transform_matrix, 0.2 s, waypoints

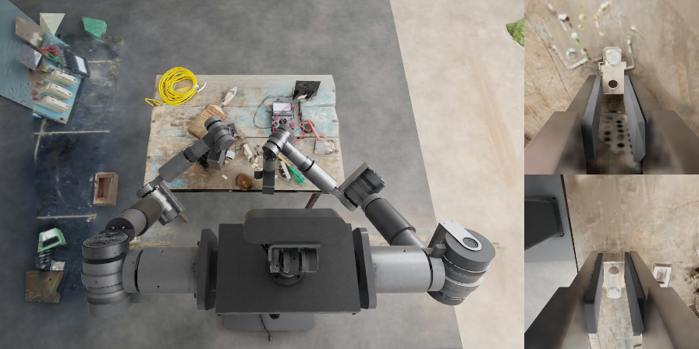R 367 16 24, 0 0 -100, 100 -5 0, 12. L 466 201 18, -1 -1 -100, -97 26 0, 13. Camera -43 55 1203, 35 -1 -94, 0 -100 1
right matrix: 0.047 0.999 -0.003 0.367 0.999 -0.047 0.001 0.016 0.001 -0.003 -1.000 0.024; gripper: 0.012
left matrix: -0.261 -0.965 -0.005 0.466 -0.965 0.261 -0.007 0.201 0.008 0.003 -1.000 0.018; gripper: 0.013

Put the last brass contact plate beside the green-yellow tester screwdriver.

right matrix: 0.047 0.999 -0.003 0.367 0.999 -0.047 0.000 0.016 0.000 -0.003 -1.000 0.024; gripper: 0.010
left matrix: -0.263 -0.965 -0.002 0.467 -0.965 0.263 -0.014 0.200 0.014 -0.002 -1.000 0.023; gripper: 0.011
